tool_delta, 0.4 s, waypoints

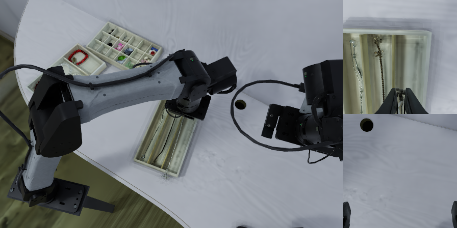R 263 520 190, 12 94 33, 95 -1 -30, 98. L 42 645 295, 1 98 18, 94 5 -33, 10. Camera 736, 0 92 40, 100 0 0

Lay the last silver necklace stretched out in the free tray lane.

R500500500500500500501 L522510556495497503490
